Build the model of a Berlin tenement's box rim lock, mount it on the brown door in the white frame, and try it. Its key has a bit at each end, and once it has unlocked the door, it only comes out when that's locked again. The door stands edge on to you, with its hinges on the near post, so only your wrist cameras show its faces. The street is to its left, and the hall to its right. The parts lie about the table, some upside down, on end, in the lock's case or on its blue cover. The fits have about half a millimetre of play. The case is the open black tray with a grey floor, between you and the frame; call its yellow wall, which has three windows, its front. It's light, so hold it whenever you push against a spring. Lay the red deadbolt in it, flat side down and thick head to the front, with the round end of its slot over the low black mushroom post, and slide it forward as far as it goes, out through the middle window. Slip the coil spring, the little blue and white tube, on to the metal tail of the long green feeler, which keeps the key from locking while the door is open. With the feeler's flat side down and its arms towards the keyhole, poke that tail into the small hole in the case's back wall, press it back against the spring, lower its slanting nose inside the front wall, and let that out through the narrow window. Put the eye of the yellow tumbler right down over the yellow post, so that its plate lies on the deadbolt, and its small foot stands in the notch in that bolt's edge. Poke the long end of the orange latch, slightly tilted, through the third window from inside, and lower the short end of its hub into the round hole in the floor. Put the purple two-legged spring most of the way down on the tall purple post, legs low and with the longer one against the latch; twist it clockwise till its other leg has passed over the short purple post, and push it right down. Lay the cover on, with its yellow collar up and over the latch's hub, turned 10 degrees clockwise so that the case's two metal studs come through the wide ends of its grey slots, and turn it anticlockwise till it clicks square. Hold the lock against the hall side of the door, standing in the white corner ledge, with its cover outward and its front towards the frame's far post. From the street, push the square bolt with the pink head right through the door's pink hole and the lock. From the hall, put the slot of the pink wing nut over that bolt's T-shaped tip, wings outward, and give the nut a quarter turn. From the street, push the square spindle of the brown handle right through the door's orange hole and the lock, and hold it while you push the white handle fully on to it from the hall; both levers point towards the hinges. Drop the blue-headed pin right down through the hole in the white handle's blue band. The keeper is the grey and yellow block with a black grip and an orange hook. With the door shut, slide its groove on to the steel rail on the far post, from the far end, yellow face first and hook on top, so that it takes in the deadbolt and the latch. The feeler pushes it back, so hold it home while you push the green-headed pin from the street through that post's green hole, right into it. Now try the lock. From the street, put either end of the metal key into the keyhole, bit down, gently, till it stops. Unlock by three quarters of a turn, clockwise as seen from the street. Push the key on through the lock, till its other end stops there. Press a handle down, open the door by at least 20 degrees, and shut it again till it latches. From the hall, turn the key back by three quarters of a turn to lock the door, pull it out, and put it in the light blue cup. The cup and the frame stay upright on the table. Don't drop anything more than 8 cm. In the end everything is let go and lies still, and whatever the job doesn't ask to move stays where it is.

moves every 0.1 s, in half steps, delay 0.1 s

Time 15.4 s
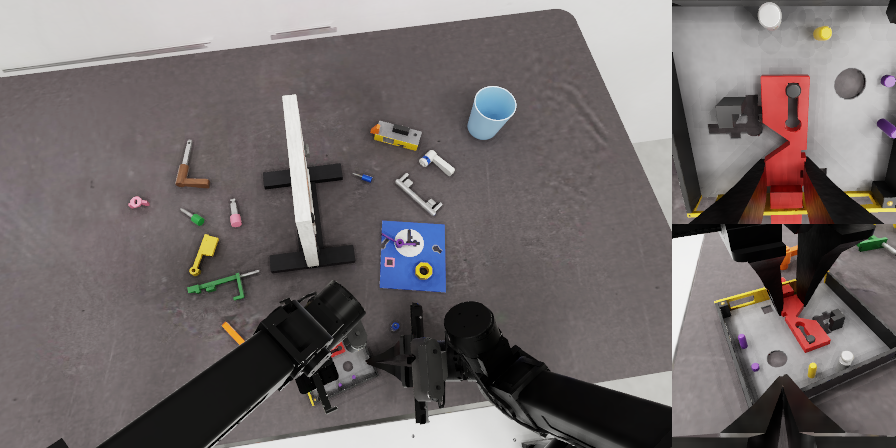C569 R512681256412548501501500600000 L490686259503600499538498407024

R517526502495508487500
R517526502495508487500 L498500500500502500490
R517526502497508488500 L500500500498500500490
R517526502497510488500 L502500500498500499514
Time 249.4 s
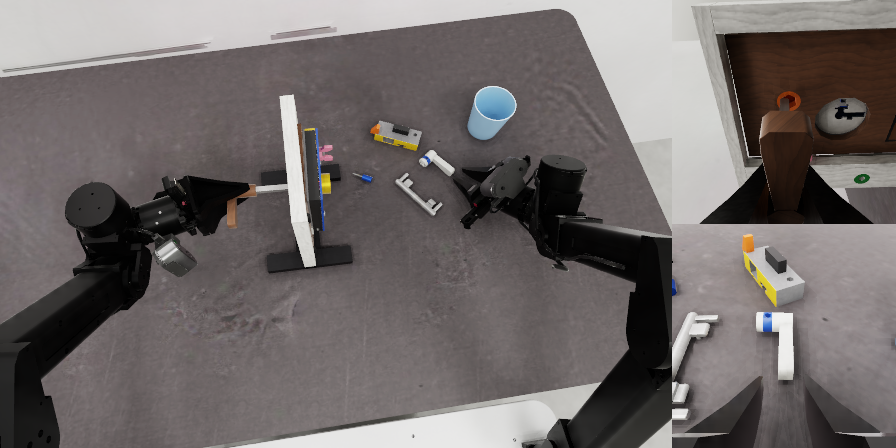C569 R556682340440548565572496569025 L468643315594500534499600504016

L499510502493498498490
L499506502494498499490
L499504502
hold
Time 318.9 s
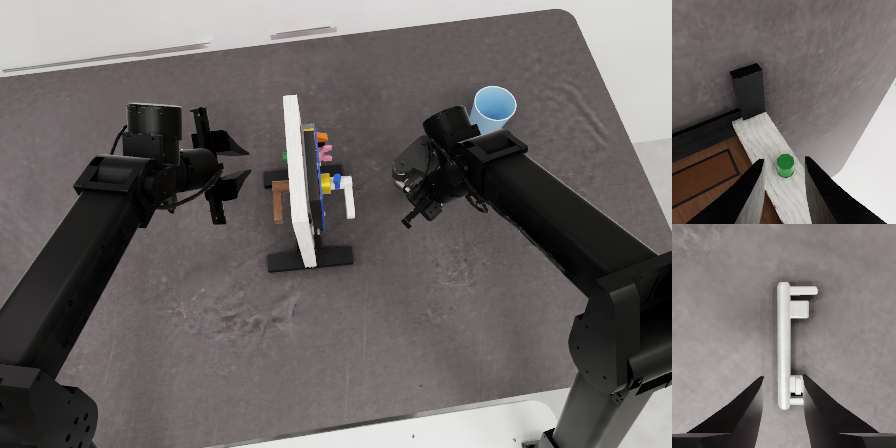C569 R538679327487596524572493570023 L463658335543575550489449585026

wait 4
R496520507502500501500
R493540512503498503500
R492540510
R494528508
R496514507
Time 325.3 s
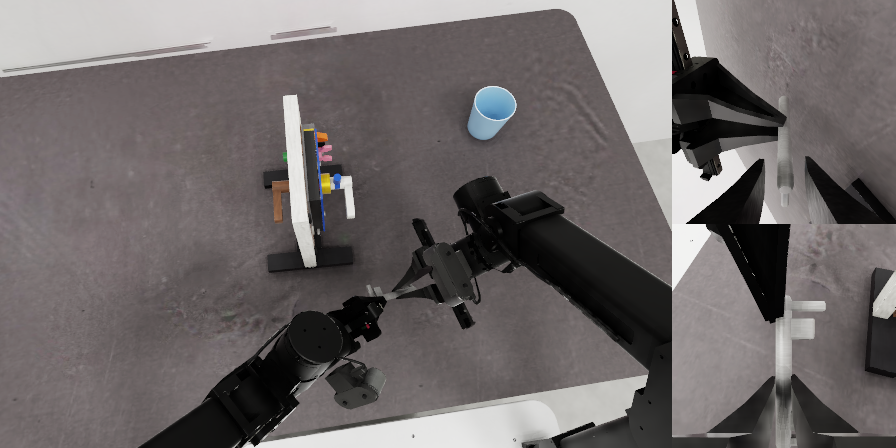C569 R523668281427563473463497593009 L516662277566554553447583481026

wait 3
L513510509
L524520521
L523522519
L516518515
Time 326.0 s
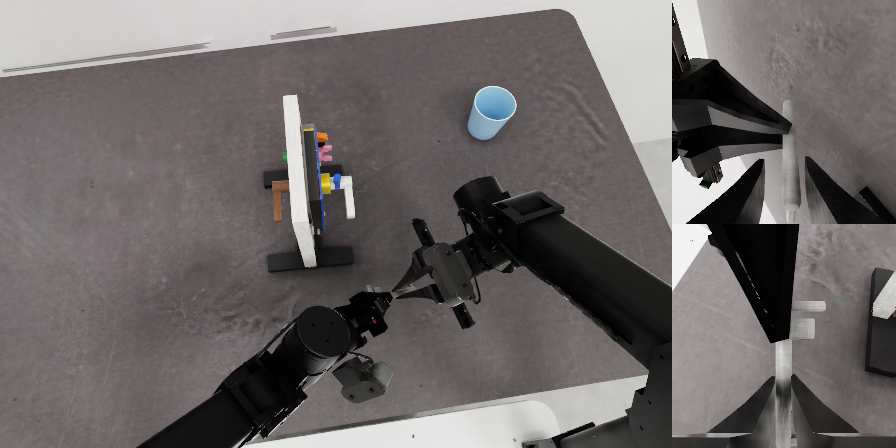C569 R523668281427563473463497593009 L518664279566554553447583482026

L511512510
L508512506
L503508503
L501506504
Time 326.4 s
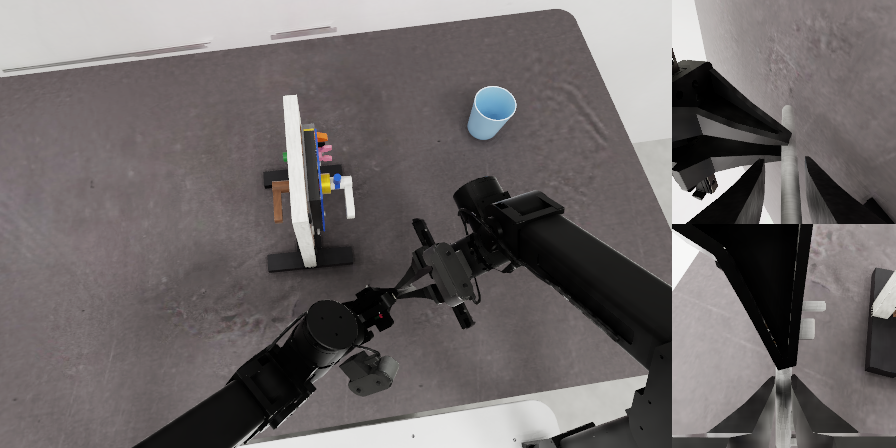C569 R523668281427563473463497593009 L520665281566554553447583482026

L500506502500498500474
L500506500500498500474
L500504502500500500488
L502500501500500500491
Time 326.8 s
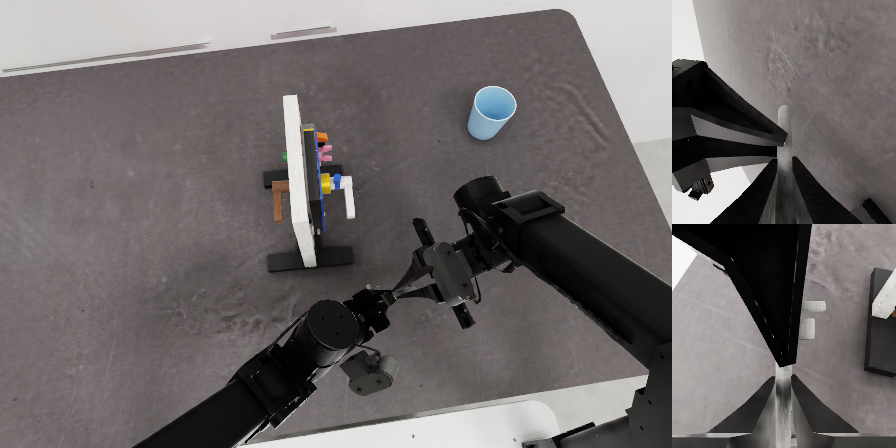C569 R523668281427563473463497593009 L520666281566554553447583481010

L502500501500500500491
L502500500500500500491
L500500500
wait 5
R500502500500500500514
R500502500500500500509
R500502500500500500506
hold
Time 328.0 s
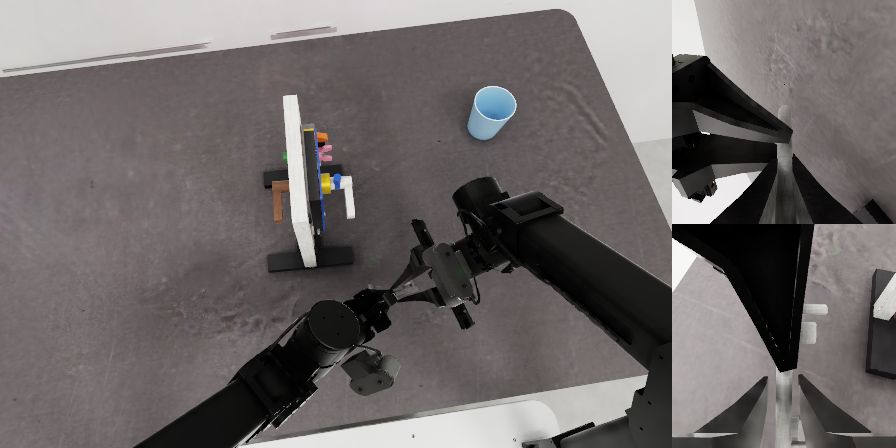C569 R523668280427563473463497593018 L521665281566553553447583482010

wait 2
R514490505
R527478510
R533470510
R535470508
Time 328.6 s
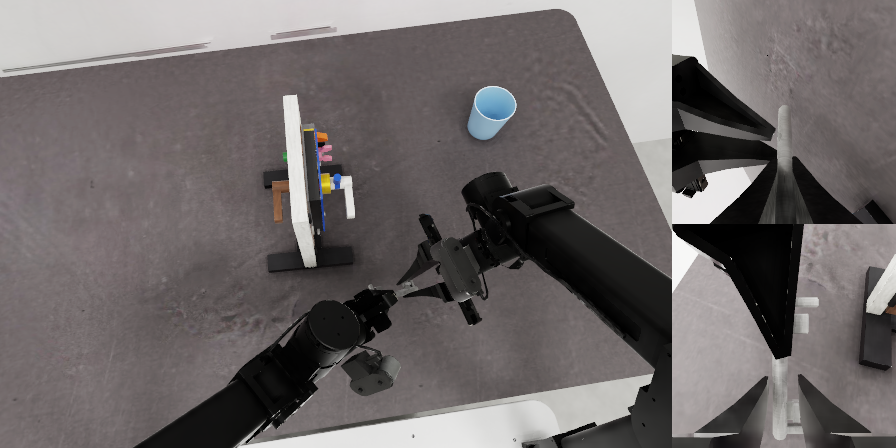C569 R526666282427563474464497593018 L521665281566554553447583482010

R521482501 L473502507495500503491
R510494498 L450504512487498507491
R501500496 L419500514480498511491
L405498507476500512491
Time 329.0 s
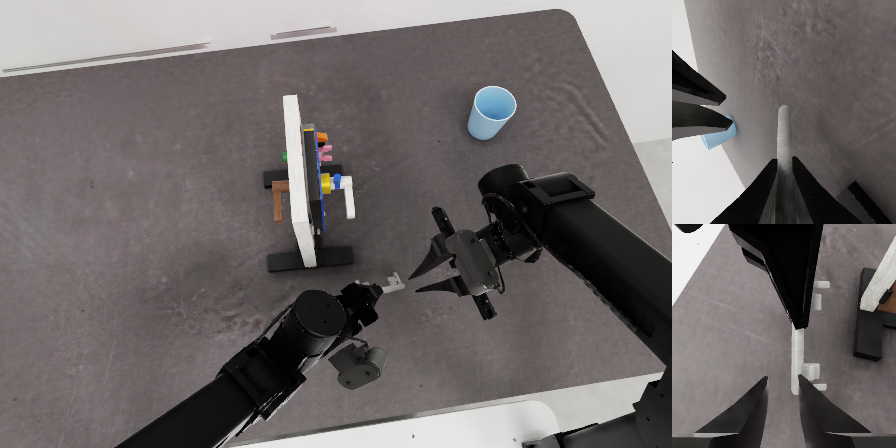C569 R529663283427563474464497593018 L514666283563558551445580476010

L394496497471500509491
L393496485468500506491
L394496487456494496491
L395494493448488488491
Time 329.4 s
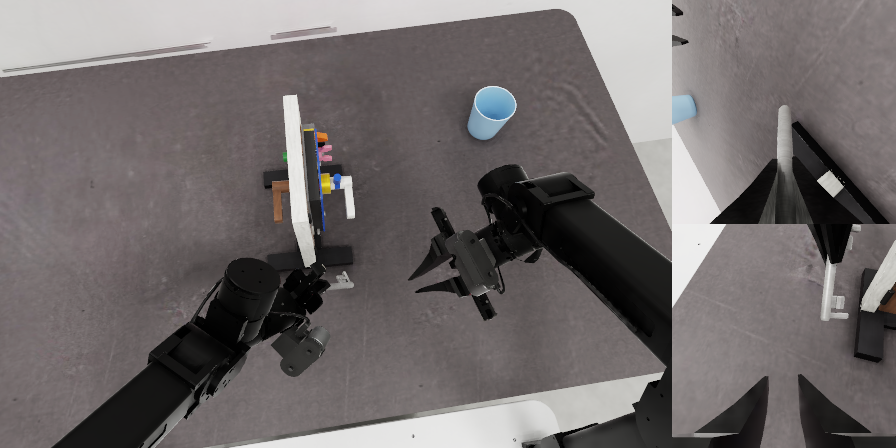C569 R529662283427563473463497593018 L496665284559568543443573462010

L404496513437476478491
L414496527431468470491
L424498543428462460491
L431494548429460454491
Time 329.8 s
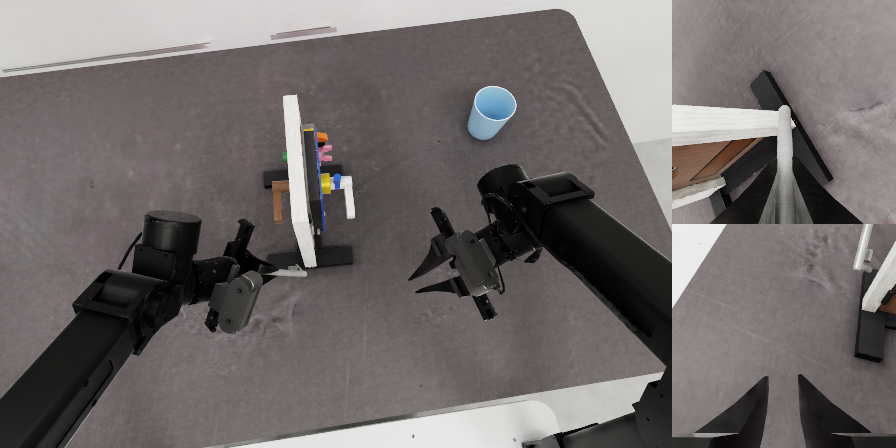C569 R529662283427563473463497593018 L474663291563573526465557425010

L454484563433466444491
L473476575437472437491
L499472581443482429491
L514472583449490428491
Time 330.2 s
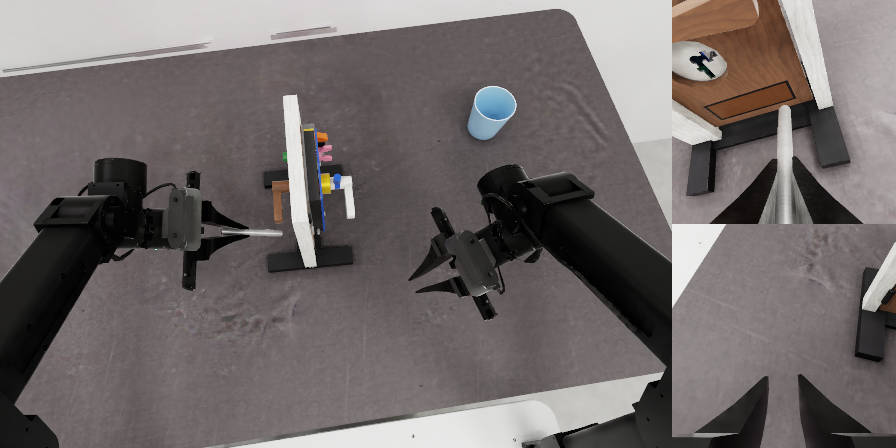C569 R529663283427563473463497593018 L464661305578560517496532405010

L525478568458494438491
L527486553465496449491
L535488526480500468491
L543492508490502484491
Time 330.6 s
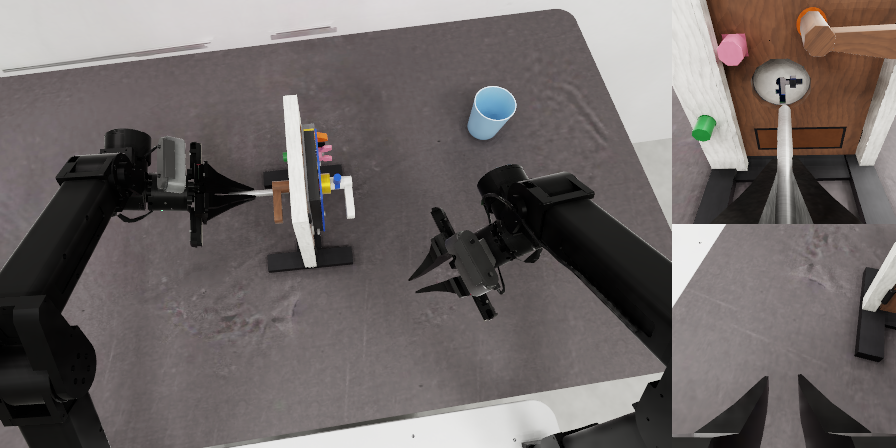C569 R529663283427563473463497593018 L467658321595528511511503401010

L533492500497502495491
L514492499
L500492500
L500494498
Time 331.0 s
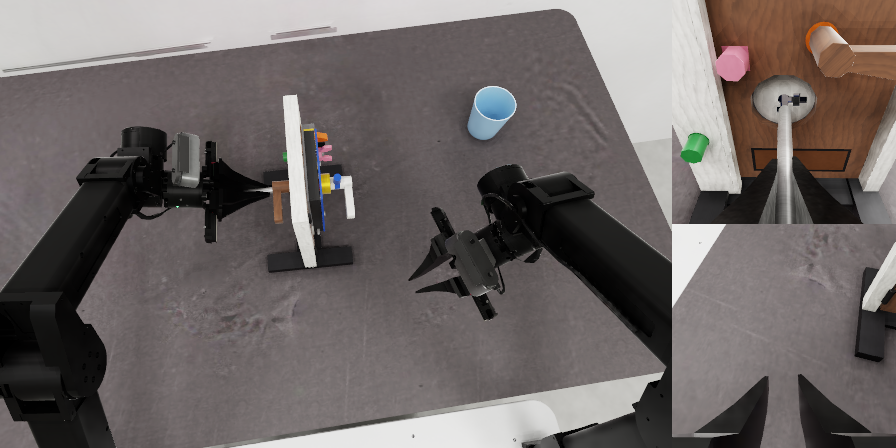C569 R529663283427563473463497593018 L472658322596525510510500401010

L501496498
L501496498
L501494498
L501496498
L501496498
hold
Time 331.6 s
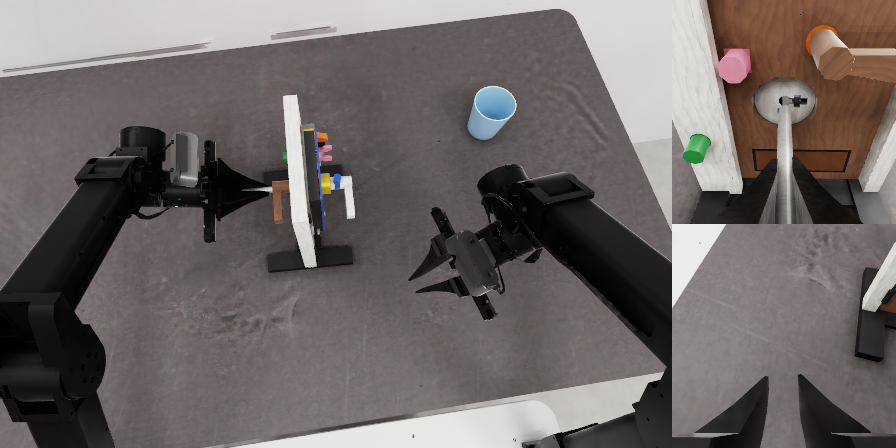C569 R529663283427563473463497593018 L472658322596525510510500401010

hold
hold
L502500501502500500491
hold
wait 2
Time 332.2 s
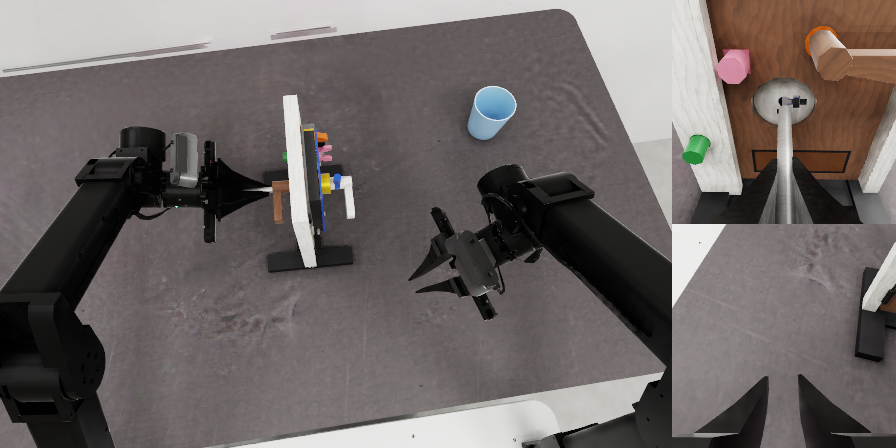C569 R529663283427563473463497593018 L472658322596524510510500401010

hold
hold
L507500502
L513500501502502500491
L511500501
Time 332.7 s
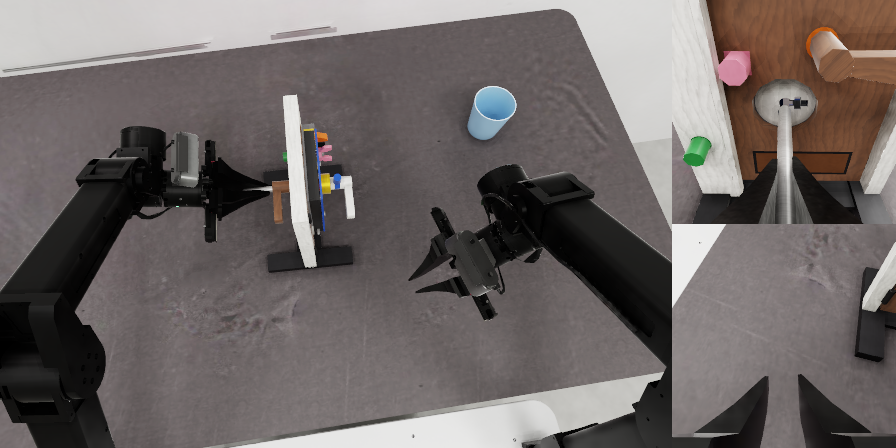C569 R529663283427563473463497593018 L472658322596524510510501401010

L511500501
L513500503
L511502503
L511502503
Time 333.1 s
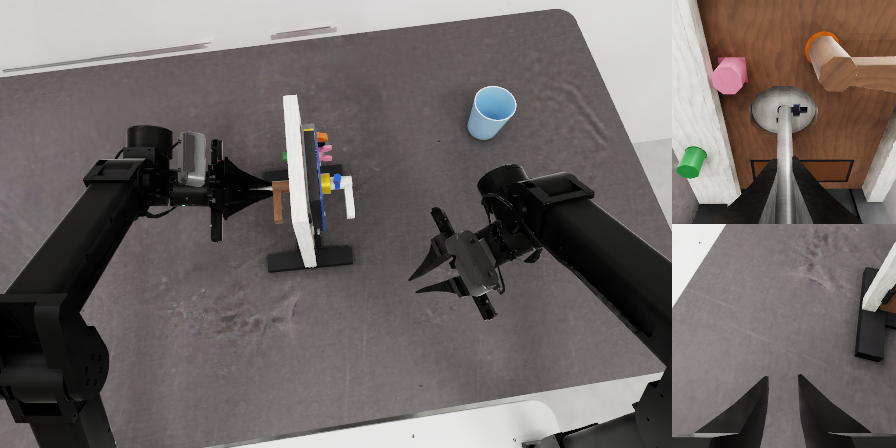C569 R529663283427563473463497593018 L475658322597524509509501400010

L513500503
L511500501
L513502501
L513502503
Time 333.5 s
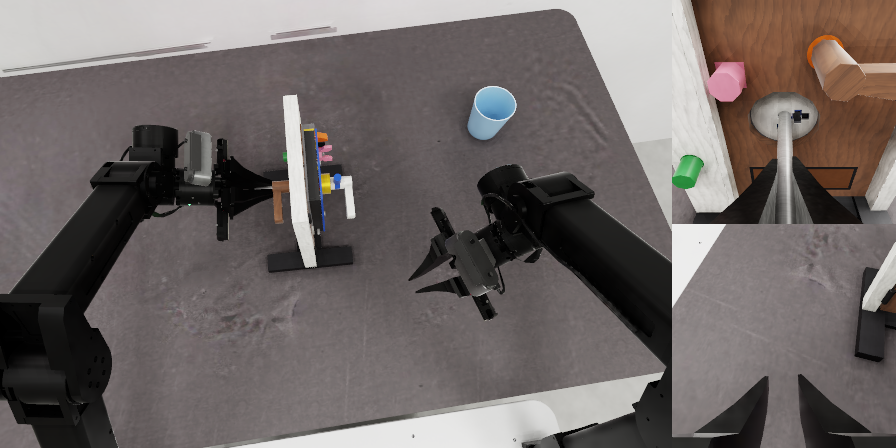C569 R529663283427563473463497593018 L477658322597524509509501400010

L513500503
L513500503
L513502503
L511500503
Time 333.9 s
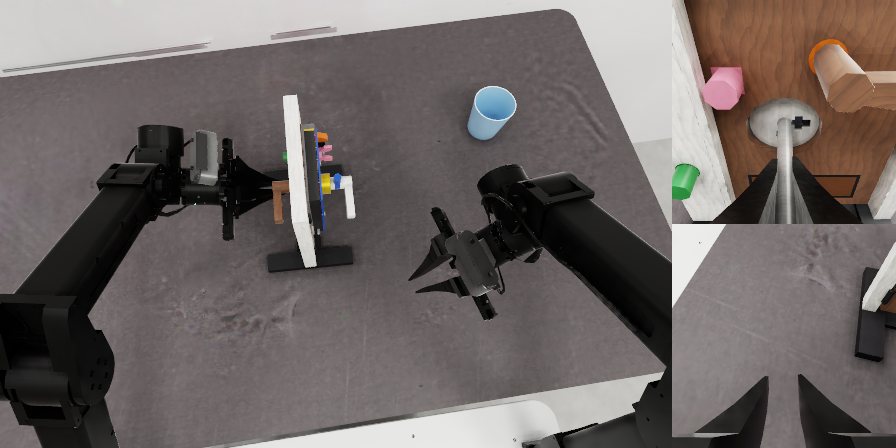C569 R529663283427563473463497593018 L479658322597524509509501400010

L515500502
L517500502
L513500503
L507500502
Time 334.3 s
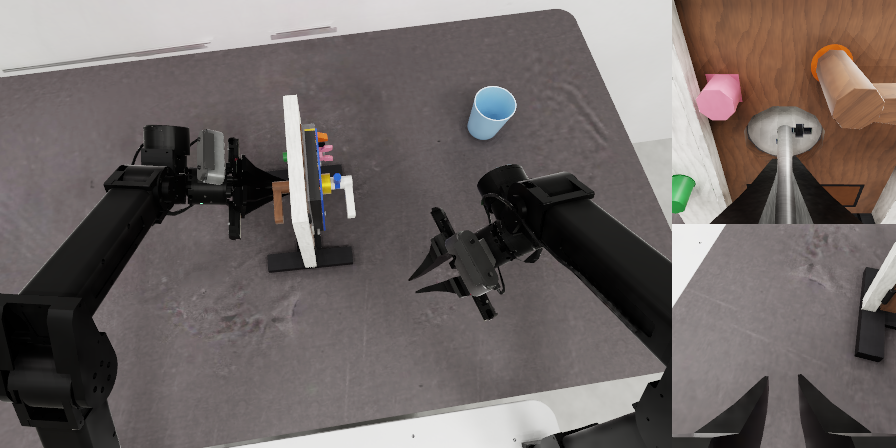C569 R529663283427563473463497593018 L481658323597524509509501400010

hold
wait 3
L500500500
L500500500502500500514
L500500500500500500511
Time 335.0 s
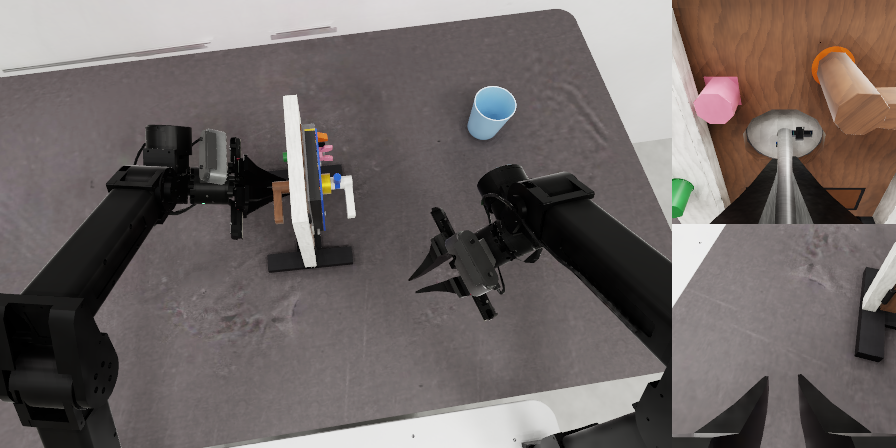C569 R529663283427563473463497593018 L482658323597524509509501400010

L500500500500500500508
hold
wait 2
R491510523494518499500 L475492498493498498500
R484522543487534499500 L450484498486496495500
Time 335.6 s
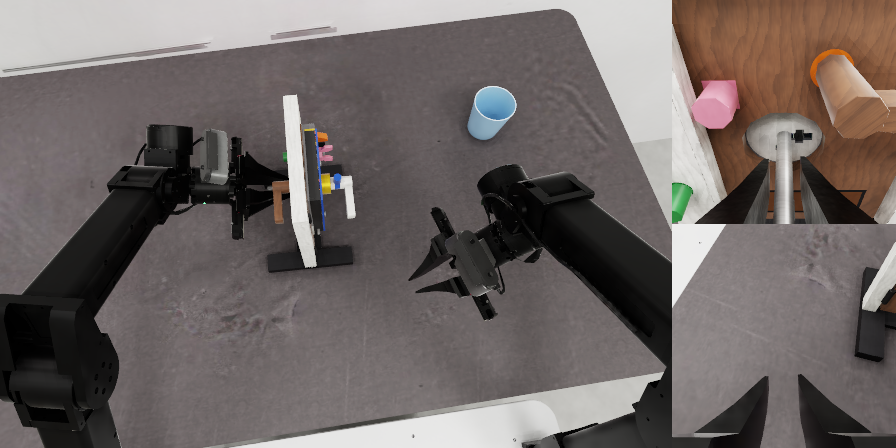C569 R529663283427563474464497593018 L482657323597524509509501400020

R474528568478554503500 L454480507458486488500
R464526581471566509500 L475486514432480482500
R459514584466570519504 L494486516416478477500
R459504582461568526500 L494484518411480475500
